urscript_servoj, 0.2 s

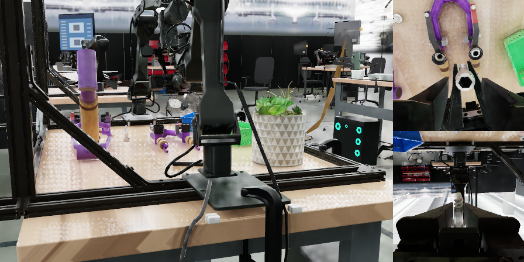R joints -9 105 53 40 -13 -1, 40 55 177, -8 97 -23, -100 -8 2, 12. L joints 7 108 108 -79 0 -164, 40 64 217, 1 -19 -98, 99 -16 4, 31. Camera -283 -1223 269, 30 94 -17, 95 -30 0
servoj([-0.1529, 1.8265, 0.9311, 0.6981, -0.2253, -0.0102]) # right
rq_move(218) # right
servoj([0.1219, 1.8797, 1.8801, -1.3770, 0.0026, -2.8609]) # left
rq_move(156) # left

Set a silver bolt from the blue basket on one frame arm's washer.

rq_move(255) # right
servoj([0.1240, 1.8766, 1.8673, -1.3676, 0.0069, -2.8544]) # left
rq_move(154) # left
